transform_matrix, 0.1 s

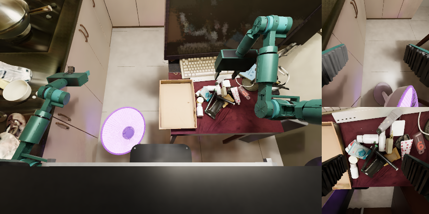R 492 -324 185, -1 0 -100, 0 -100 0, 80. L 559 453 119, 76 -1 -65, -1 -100 1, 80. Base. Camera 59 -2 846, 37 0 -93, 0 -100 0
right matrix: 1.000 -0.001 -0.006 0.492 -0.001 -1.000 -0.001 -0.324 -0.006 0.001 -1.000 0.185; gripper: 0.080
left matrix: 0.654 -0.007 0.757 0.559 0.001 -1.000 -0.010 0.453 0.757 0.008 -0.654 0.119; gripper: 0.080
base: 0.000 0.000 0.000

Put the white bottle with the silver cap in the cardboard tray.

right matrix: 1.000 -0.001 -0.006 0.492 -0.001 -1.000 -0.001 -0.324 -0.006 0.001 -1.000 0.182
left matrix: 0.654 -0.009 0.757 0.560 0.000 -1.000 -0.011 0.452 0.757 0.008 -0.654 0.118
